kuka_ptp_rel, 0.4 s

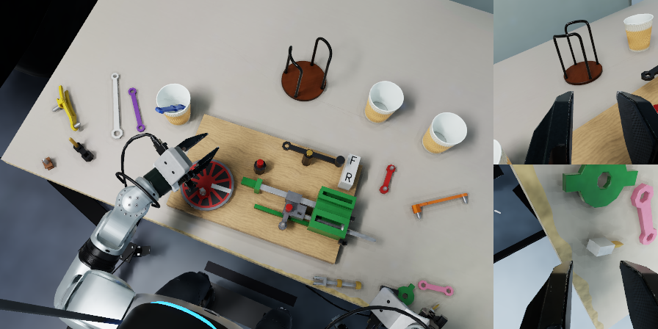R joints 2 -112 35 -26 26 30 7, 209 -341 45, 42 -23 -88, 87 -20 46, 29. L joints 1 28 4 -36 -12 23 -18, 314 147 159, 92 -38 -9, -39 -88 -25, 28. Camera 61 -52 944, 30 14 -94, 43 -90 0

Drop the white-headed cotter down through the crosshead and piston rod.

R: PTP_REL {A1 2.64, A2 -1.02, A3 12.34, A4 2.02, A5 22.67, A6 -23.50, A7 -25.90}
R: GRIP(29.3)
L: GRIP(30.0)
